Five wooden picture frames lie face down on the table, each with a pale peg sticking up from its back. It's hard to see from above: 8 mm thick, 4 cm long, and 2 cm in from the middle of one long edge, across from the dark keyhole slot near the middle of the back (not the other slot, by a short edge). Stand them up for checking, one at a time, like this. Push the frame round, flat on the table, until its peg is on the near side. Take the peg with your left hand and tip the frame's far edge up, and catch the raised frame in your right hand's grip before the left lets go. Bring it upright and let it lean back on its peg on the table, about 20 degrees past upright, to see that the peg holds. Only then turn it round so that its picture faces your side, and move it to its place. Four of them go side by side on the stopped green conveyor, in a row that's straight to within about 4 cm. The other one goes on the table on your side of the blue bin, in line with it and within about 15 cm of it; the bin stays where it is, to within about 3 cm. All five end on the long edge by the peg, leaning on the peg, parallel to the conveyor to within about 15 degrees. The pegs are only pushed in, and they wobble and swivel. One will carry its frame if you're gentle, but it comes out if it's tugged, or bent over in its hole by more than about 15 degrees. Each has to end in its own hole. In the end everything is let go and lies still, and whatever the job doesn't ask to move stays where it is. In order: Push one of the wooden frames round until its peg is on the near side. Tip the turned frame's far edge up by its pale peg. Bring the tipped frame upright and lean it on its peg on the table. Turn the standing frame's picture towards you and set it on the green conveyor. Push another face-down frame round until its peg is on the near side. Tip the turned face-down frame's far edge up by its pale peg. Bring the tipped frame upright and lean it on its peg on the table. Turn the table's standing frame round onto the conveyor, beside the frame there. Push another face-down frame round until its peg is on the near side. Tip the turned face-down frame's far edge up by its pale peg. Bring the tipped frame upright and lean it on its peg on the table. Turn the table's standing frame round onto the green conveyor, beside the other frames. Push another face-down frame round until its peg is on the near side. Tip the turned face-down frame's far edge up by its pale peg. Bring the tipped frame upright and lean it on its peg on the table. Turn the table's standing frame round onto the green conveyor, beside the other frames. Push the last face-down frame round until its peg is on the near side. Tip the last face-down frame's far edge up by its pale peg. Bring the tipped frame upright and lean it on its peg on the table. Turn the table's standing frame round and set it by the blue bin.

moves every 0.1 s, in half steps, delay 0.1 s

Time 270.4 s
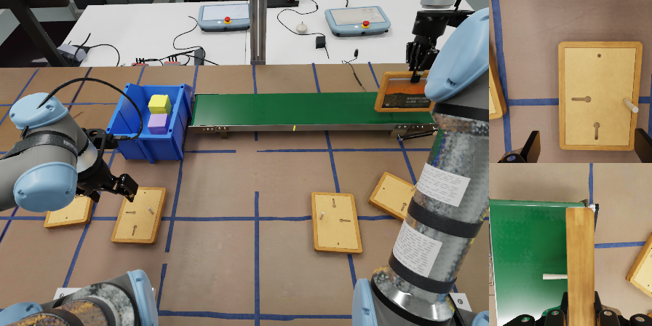C556 R617639415499592462499462408022 L410660331500600500600500498088

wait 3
R500504500 L506500500500502500500
R500508500 L512500500500504500500
R500518500 L548500500500514500500
R500526500 L582502500500524500500
R500526500 L632504500500536500500
R500526500 L670504500500548500500
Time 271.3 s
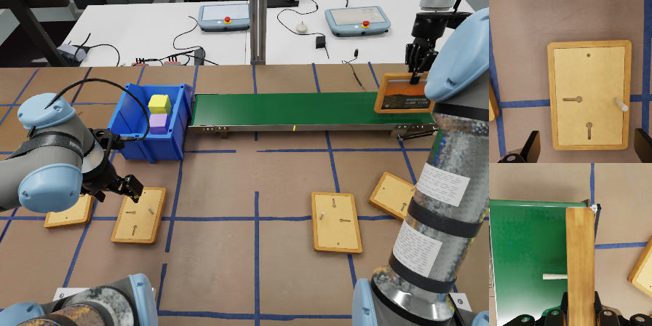C556 R617641415499593462499462407022 L415660331500600500600500493088

R500518500 L698506500500556500500
R500512500 L716506498500560500500
R498508498500500500523 L724506498500562500500
R498504498500500500523 L730506496500564500500
R498502500500500500523 L732506496500564500500
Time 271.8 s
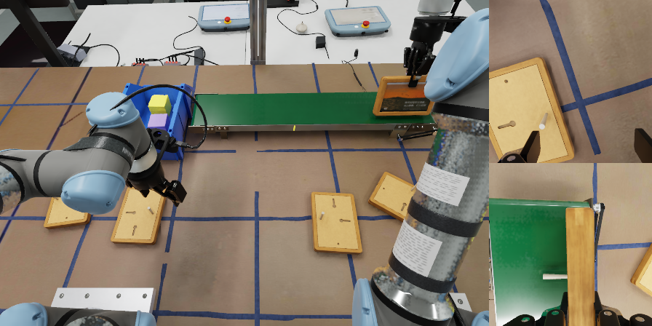C556 R617643415499593462498462408022 L444661331500600499594500465088

R498500500500500500523 L734508496500564500500
R500476510500500500516 L734508494500564500500
R500456518 L734508494500564500500
R500430528 L734508494500566500500
R500412534 L734508494500566500500
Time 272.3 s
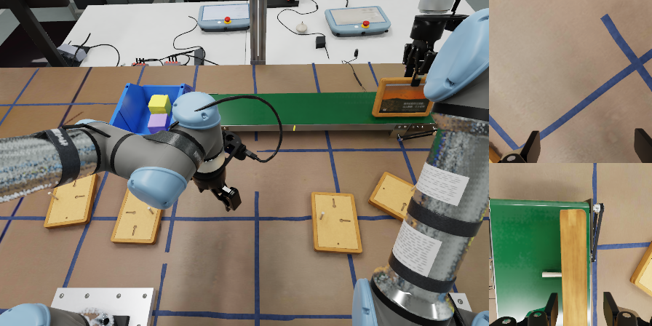C556 R617641416499593462498462407045 L479662331500600499577499436088

R498420500 L734510494500566500500
R498432464 L734510494500566500500
R498448394502500500500 L734510494500566500500
R500454338 L734510494500566500500
R506466296508500500500 L734510494500564500500
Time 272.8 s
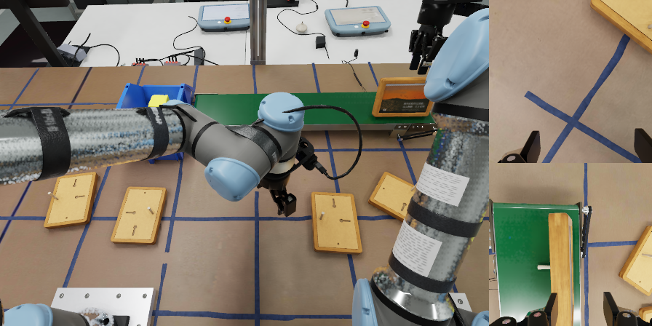C556 R617631413499592462499462408045 L514663330500600499551499414088

R508478272512500500500 L732510494500564500500
R512488264516500500500 L732510494500564500500
R512494262518500500500 L732510494500566500500
R514500264520500500500 L724508494500562500500
R514502266520500500500 L714508496500560500500
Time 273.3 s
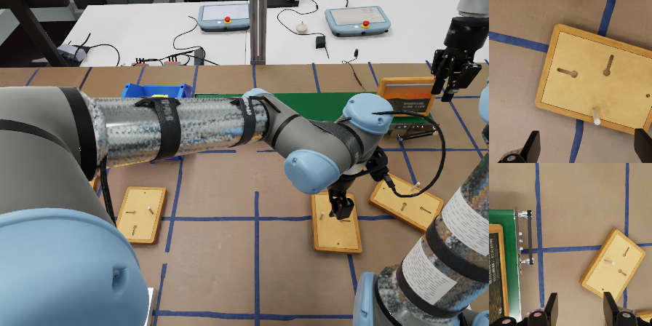C556 R619627380499595468499468405045 L549664330500600499519499402088

R512502284520500500500 L674508496500550500500
R510504300518500498500 L638506496500540500500
R508508346514500498500 L590504496500526500500
R506512386510500498500 L556504496500516500500
R504516430506500500516 L530502498500508500500
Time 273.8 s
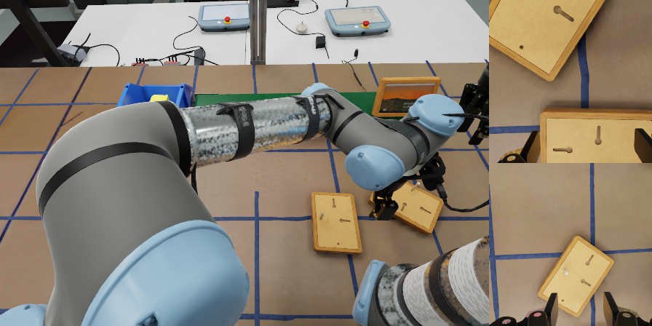C556 R621627349500597477498477403045 L574665329500600499495499400088

R502520460504500500516 L514502498
R500516480502500500516 L506502498
R500510490502500500515
R500506496
hold
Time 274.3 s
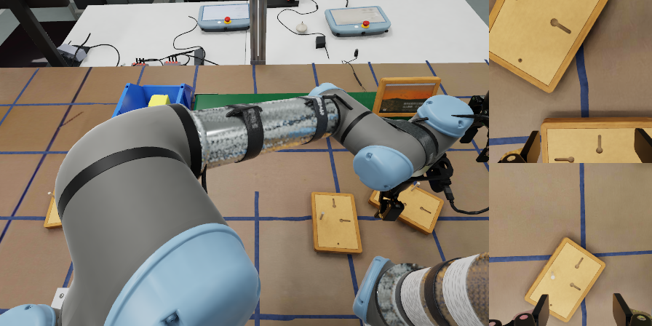C556 R621630342500598479498479402062 L577665329500600499493499400088

hold
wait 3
L500512500
L498524498
L498564498
L498600498
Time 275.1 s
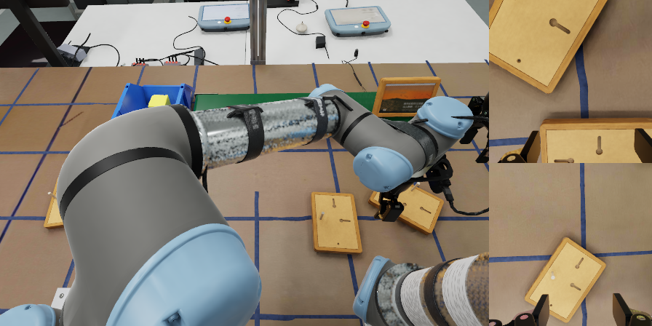C556 R621630342500598479498479402061 L577666329500600499492499400088

L500622500
L500634500
L496610500
L492586502
L472554504
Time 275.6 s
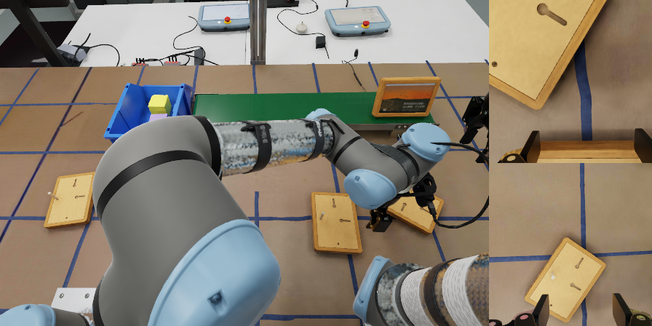C556 R621630342500598479498479402061 L577683329500600499492499400088

L454532504
L418518508
L386506510
L368498522502482500500
L356496530502464500500
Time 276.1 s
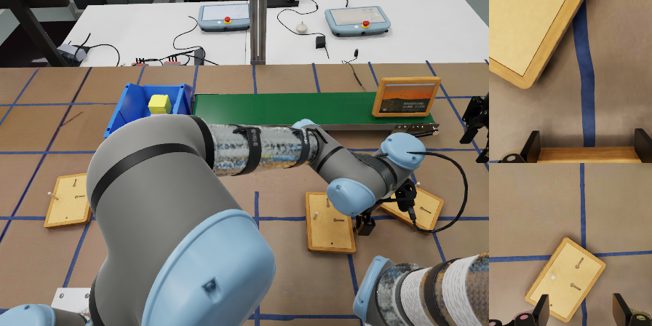C556 R621630342500598479498479402061 L568689329499600499493499400088

L354494536502440500500
L354494538500422500500
L354496530500408500500
L352496520500402500500
L354496504500398500500
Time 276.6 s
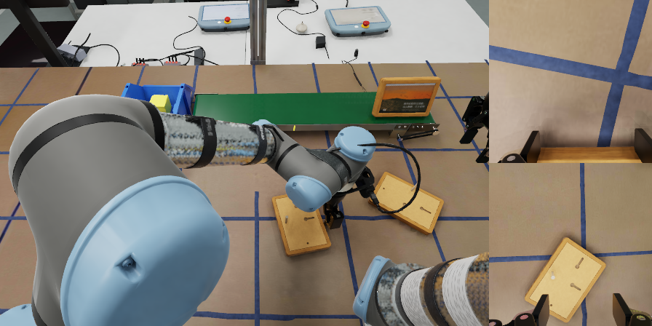C556 R621630342500598479498479402061 L546689334499600499524499403088

L354496490502398500500
L362496476502400500500
L368496466502404498500
L394496462502424498500
L416496462500442498500
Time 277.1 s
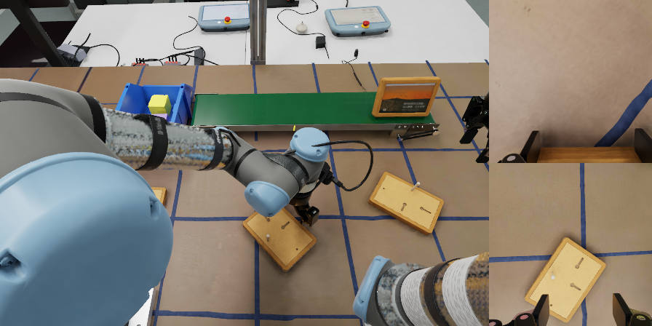C556 R621630342500598479498479402061 L524688333499600499569500427088

L446476472500462498500
L470458484500478500500
L486418494500488500500
L496386500
L494390484
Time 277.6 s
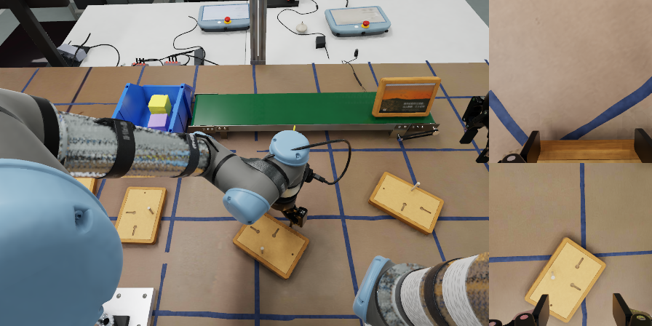C556 R621630342500598479498479402061 L516684329500600499582500443088

L490402466
L476432418
L462458376
L450476338
L442486314
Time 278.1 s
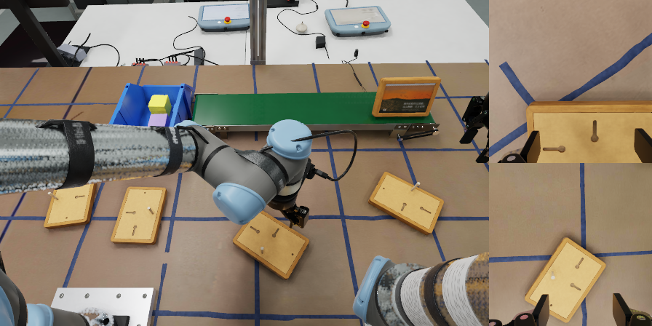C556 R621630342500598479498479402061 L513671320499600499582500443088

L444492320
L448494334
L460496376
L472498414
L484498448
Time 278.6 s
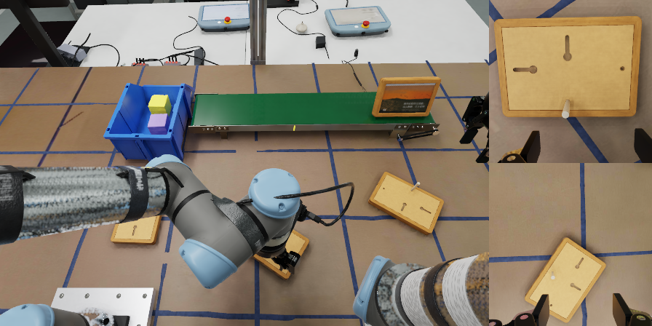C556 R621630342500598479498479402061 L506670295499600499582500443088

L492498472
L498498486
L500498494
hold
hold
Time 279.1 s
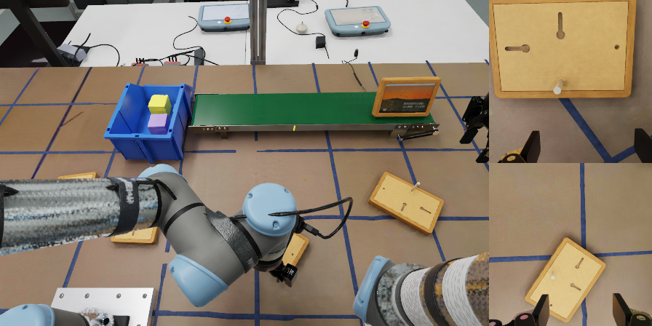C556 R621630342500598479498479402061 L504670291499600499582500443088

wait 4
R494502500 L496512500
R486504502498500500500 L494526500
R452514504492500500500 L492562500
R420524508486500500500 L492598500500502500500
R376540512476500500500 L494608500
R340550516470500500500 L496608500
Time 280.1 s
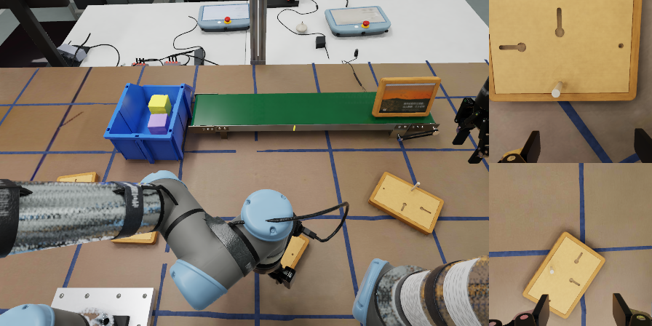C556 R616632343500597477498477403061 L504676290500600500582500443088

R314558518466500500500 L500582506
R298564518464500500500 L506556514
R288566518462500500500 L530532532500484500500
R284568518462500500500 L552518550500468500500
R284566518462500500500 L576508572500444500500
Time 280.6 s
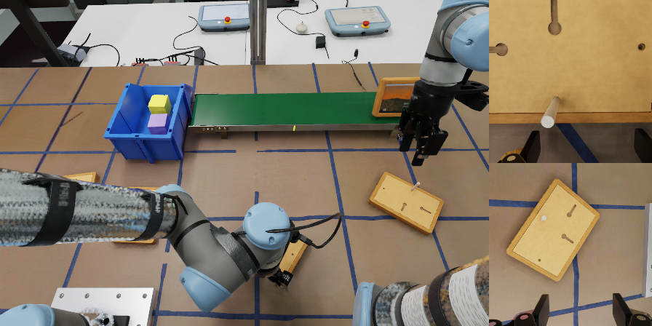C556 R589640346499592460499460408061 L505687292500600500583500444088

R288566518464500500500 L590506590500426500500
R316556514468500500500 L590504602498416502500
R344548512474500500500 L586504608498412502500
R392534508480500500500 L566502596498426502500
R430522506488500500500 L546502582500442500500
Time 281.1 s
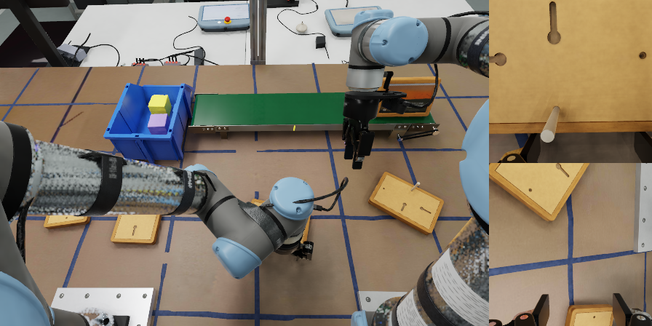C556 R560649348499583445499445417061 L517688305500600500597500477088

R460512504492500500500 L528488556500464500500
R480506502 L514476532500478500500
R490502502 L506458516498488500500
R496500500 L500442504498494500500
R498500500 L490448514486498500469
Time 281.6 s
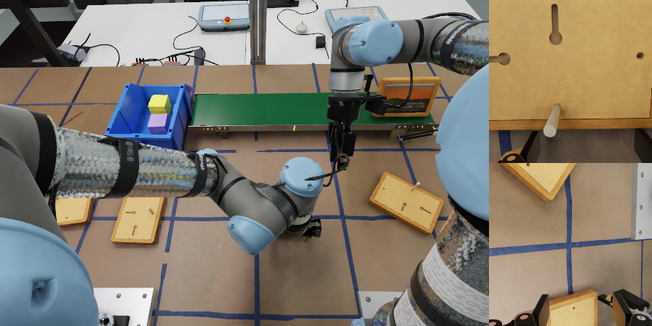C556 R553651349499581441499441419061 L522685313500600499600500497088

L478460526476500500469
L468476540466500502469
L460486550458500502490
L466492544464500500483
L474498534472500500500
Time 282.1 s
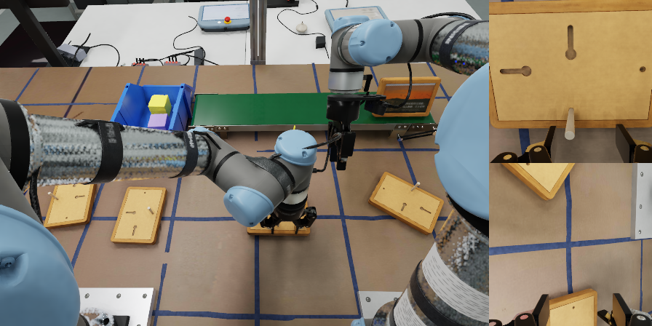C556 R553651349499581441499441419061 L518680317500599487600500498058

L484500520482500500500
L490500512490500500500
L494502506
L496502504
hold
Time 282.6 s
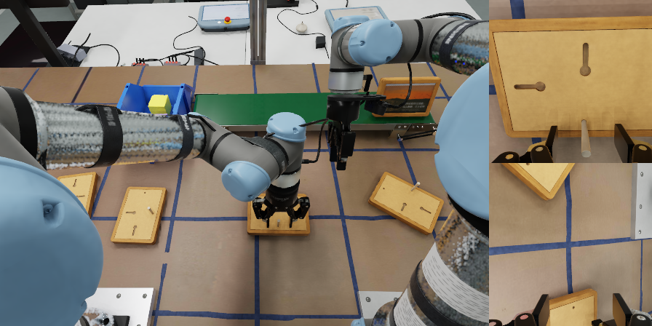C556 R553651349499581441499441419061 L516679320500597478600499498057

hold
hold
hold
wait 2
L500500498500500500460
L500500496500500500460
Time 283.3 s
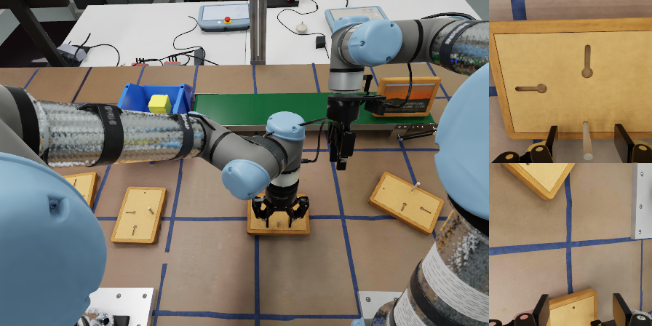C556 R553652349499581441499441419061 L516680321500597477600500498057

L500500496500502500460
L500500496
L500500496500502500460
L500500498500500500472
L498498498500500500484
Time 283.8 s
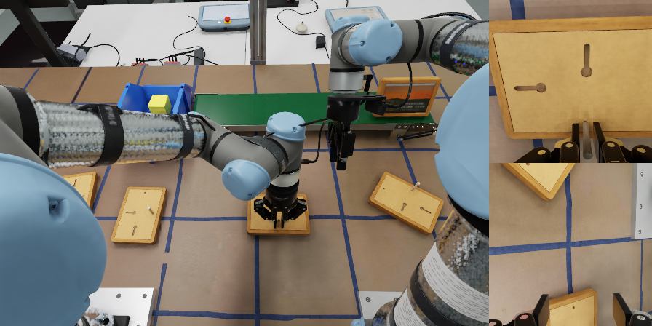C556 R553651349499581441499441419061 L516680320500597477600500497017

L498498498500500500483
L500498498502500500493
L500498498504500500493
L500494498514500500493
L500492496522500500493
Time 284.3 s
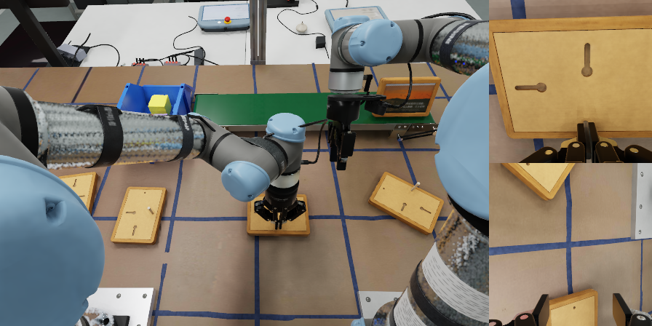C556 R553651349499581441499441419061 L515680320500597477600500497007

L500484492536500500493
L500480488546500498493
L500474486556500498493
L500472484560500498493
L500474482564500498493
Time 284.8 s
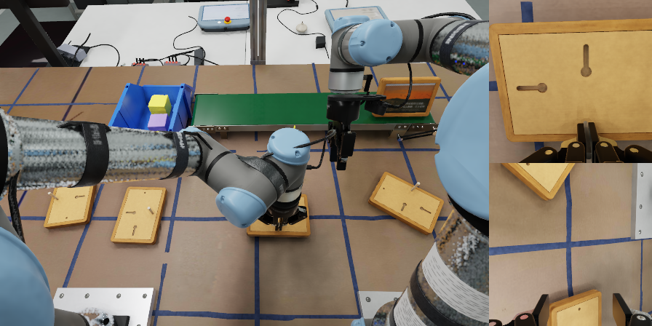C556 R553651349499581441499441419061 L515677319500600496600500497007

L500476480566500498493
R490502498 L500482480566500498493
R482504494 L500486480566500496493
R448510482496502500500 L500494480566500496493
R416514472494502500500 L500500480566500496493
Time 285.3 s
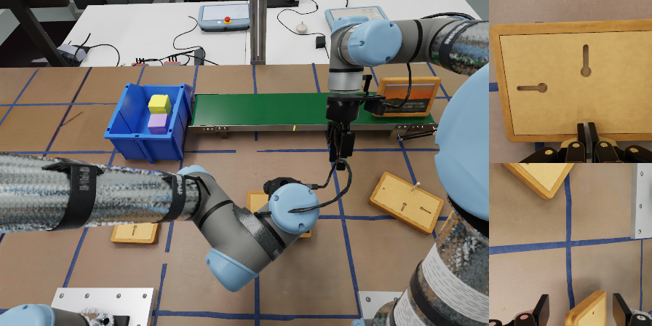C556 R552651349499581441499441419061 L515674316501595530600500497007

R378522456490502500500 L500508480564500498493
R348528446488502500500 L500512482560500498493
R332530442486500500500 L500514484550498498493
R326532438486500500500 L500516488540498498493
R348528446488500500500 L498516492528500500493
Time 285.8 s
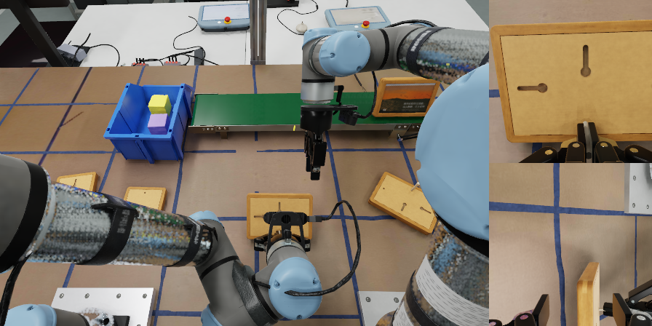C556 R534655342499578437498437422061 L515675313502581559600500497007

R372524452490500500500 L498514494518500500493
R410516466492500500500 L498510498510500500493
R442510478 L500508498
R468506488 L500506500
R482504494 L500504500
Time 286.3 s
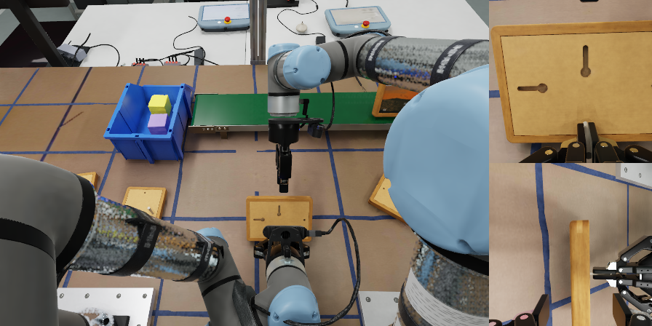C556 R517658336499574433498433426061 L515676312502575567600500497007

R492502498
R496502500
hold
hold
hold
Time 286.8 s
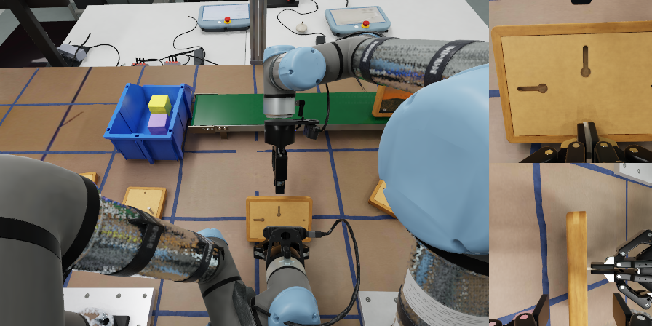C556 R515658335499574433498433426061 L515677312502574567600500497007

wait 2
R502508492
R500518482
R498536464498500500487
R496552448496500500487
R496550448496500500487
R496546452
R498532466
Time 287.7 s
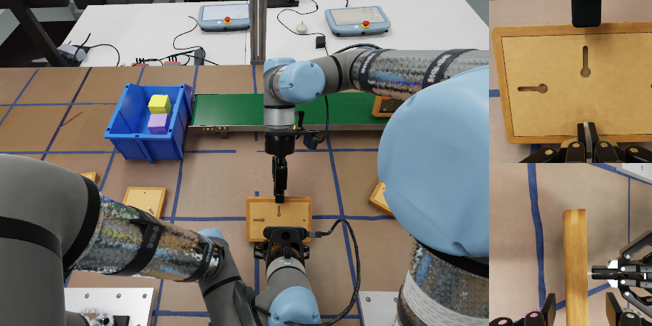C556 R515663331499573432498432427049 L515677312502574567600500497007

R498520478
R498510488498500500460
R498504494500500500460
R498500496500500500460
hold
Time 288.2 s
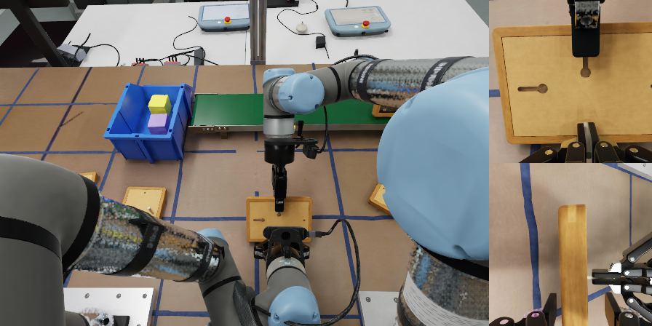C556 R515667327499573431498431427041 L515677312502574567600500497007

R500498500500500500466
R500498502500500500478
R500498502500500500478
R500498502500500500478
L500500500500500500537
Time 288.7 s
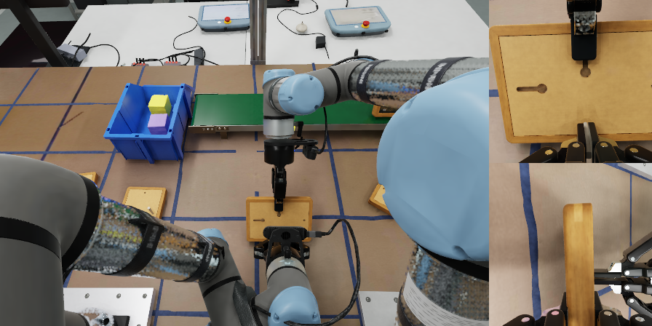C556 R515667327499573431498431427023 L515677312502574567600500497007

L500500500500500500537
L500500500500500500537
L500498498500500500537
L500470490500500500525
L500442482500500500510
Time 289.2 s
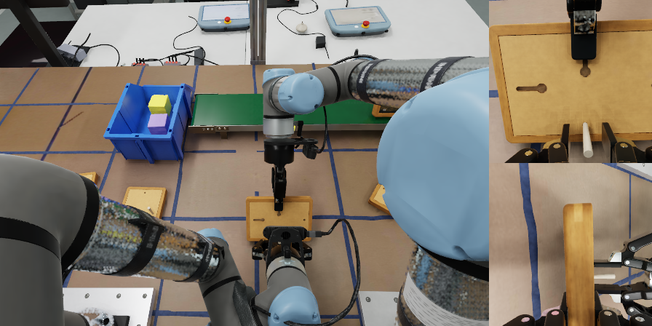C556 R515667327499572431498431428022 L515677312502574567600500497039

L490424480498498498500
L480414480496494496500
R500498500 L442432496488484488540
R500496500 L408456508482474480540
R500478498502500500490 L362476526474460470540
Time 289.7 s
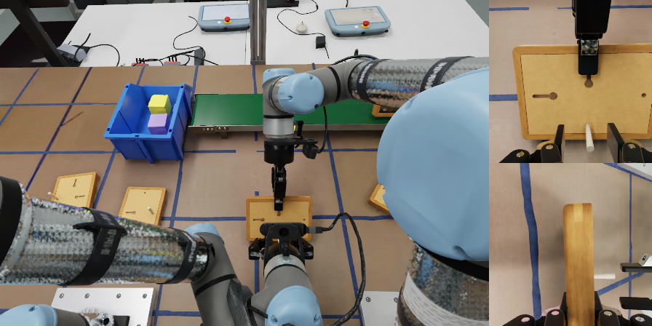C556 R515667327499573431498431427022 L513666310502576565600498500044

R500462498506500500490 L328490538468448462540
R500444494520500500490 L304498546464440458530
R500434492536500500490 L290500550462434456515
R500440486556500498490 L284502552462430458500
R500448482572500498490 L280504550462428460500
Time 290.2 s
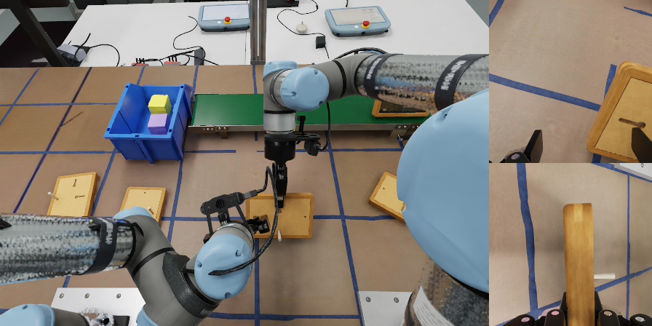C556 R515661327499578437498437423022 L487664317501585552594482528085

R500462478584500498490 L280504550462424464500
R500474474592500498490 L280504550462424466500
R500484472596500498490 L280504550462422470500
R500488472598500500490 L280502550462420472500
R500494472598500500490 L280502550462420476500
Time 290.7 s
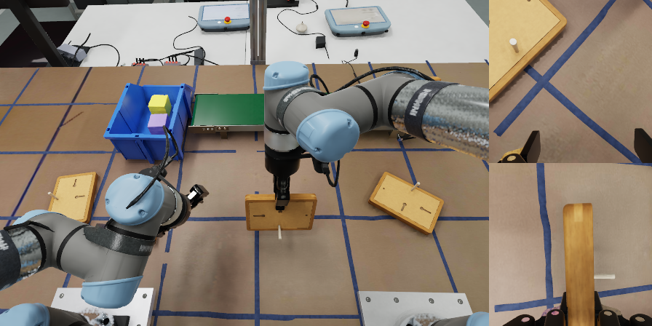C556 R515656324500597475498475403022 L453664325500594534572476566088

R500496472596500500490 L280502550462418478500
R500498474588500500490 L280500552462418482500
R500498476578500500490 L278498552462418484500
R500502482560500500490 L292498550464422488500
R500506486544500500490 L306500546466428492500
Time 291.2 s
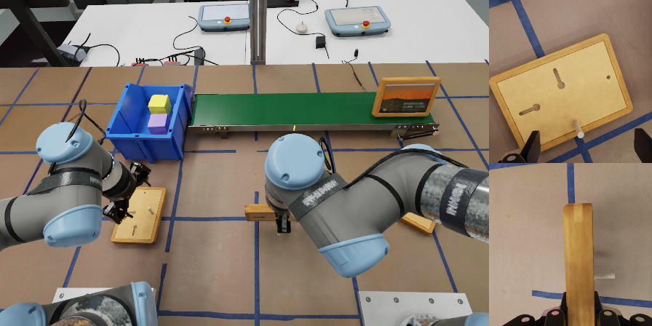C556 R514656320501597523499523403022 L420665334499599515535486593088

R500518490528500500490 L348500536474442494500
R500530494516500500490 L384500526480456496500
R500540496508500500490 L426502516486472498500
R502546498 L458502508492484498500
R502542498 L478502504496492500500
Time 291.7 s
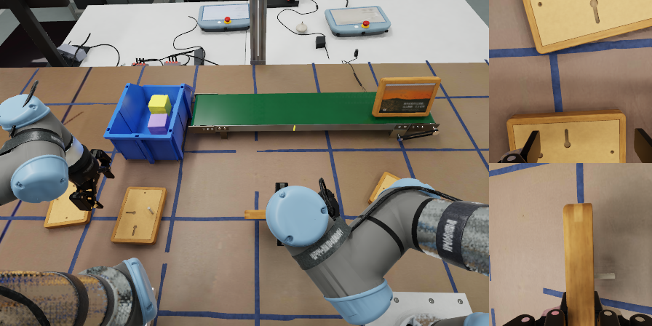C556 R514658319501593537499537407022 L398665339500600502507498600088

R502536498 L490500502
R502526498 L496500500
R500518498
R500512498
R500508498
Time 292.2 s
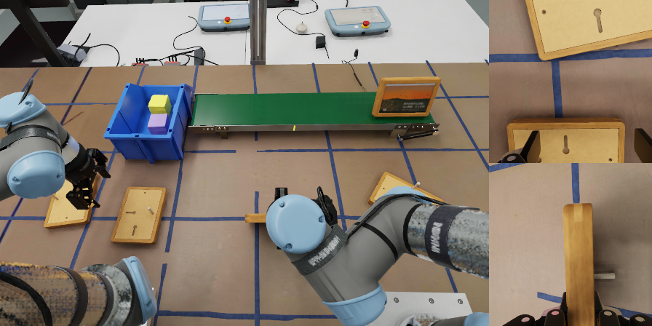C556 R514663319501593538499538407022 L396665339500600501505499600088

R500504498500500500523
R500504498500500500523
R500502498500500500523
R500502500500500500523
R502502500498500500516
